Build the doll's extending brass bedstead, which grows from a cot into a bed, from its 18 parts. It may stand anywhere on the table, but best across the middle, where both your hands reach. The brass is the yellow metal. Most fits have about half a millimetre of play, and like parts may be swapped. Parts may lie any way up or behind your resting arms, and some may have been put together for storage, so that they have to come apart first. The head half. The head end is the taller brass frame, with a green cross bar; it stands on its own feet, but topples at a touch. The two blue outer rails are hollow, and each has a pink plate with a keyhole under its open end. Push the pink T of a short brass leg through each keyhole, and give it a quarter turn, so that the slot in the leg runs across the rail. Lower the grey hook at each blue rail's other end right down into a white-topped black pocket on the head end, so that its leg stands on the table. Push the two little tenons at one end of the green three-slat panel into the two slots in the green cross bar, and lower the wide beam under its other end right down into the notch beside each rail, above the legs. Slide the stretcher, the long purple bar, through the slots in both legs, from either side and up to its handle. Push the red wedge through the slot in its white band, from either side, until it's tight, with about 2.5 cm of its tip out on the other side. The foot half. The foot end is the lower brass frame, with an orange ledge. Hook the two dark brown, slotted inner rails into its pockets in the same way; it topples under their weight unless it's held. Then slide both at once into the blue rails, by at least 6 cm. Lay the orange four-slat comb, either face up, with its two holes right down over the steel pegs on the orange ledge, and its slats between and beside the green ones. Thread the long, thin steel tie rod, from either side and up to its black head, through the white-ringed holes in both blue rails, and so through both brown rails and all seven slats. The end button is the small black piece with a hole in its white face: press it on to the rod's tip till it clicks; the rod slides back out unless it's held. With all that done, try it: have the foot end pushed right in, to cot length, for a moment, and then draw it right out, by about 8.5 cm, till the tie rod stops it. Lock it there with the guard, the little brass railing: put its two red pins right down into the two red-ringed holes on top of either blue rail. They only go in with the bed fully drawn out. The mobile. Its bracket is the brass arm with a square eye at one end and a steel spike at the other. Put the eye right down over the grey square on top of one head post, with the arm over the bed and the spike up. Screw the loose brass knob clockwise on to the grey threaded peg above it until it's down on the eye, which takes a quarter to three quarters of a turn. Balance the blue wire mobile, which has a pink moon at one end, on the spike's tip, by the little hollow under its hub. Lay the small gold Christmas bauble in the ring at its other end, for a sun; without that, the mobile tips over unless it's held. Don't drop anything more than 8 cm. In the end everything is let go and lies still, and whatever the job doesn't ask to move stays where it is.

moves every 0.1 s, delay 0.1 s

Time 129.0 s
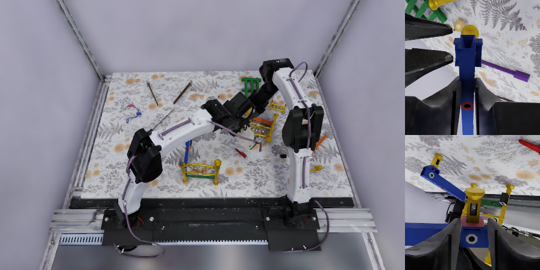C560 R531699385451585484573531440029 L522696381534585541435552445013

hold
hold
hold
hold
